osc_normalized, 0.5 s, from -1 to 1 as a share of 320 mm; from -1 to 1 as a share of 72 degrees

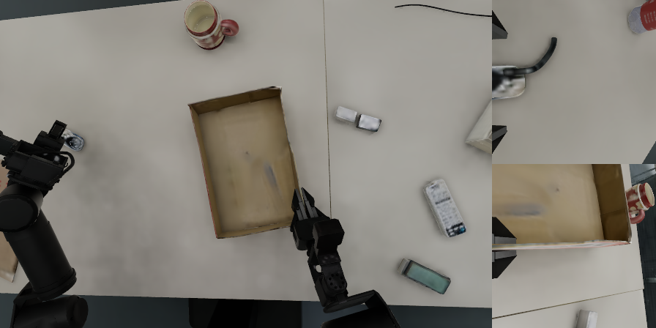R 347 -240 82, 74 23 -63, 16 -97 -17, 7. L 499 424 71, 34 51 -79, 84 -55 0, 84. Camera 447 -197 739, -3 13 -99, -2 -99 -13

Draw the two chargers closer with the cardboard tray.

[-0.001, 0.000, -0.061, 0.000, 0.000, 0.000, 1.00, 0.000, 0.000, 0.000, 0.000, 0.000, 0.000, -0.59]
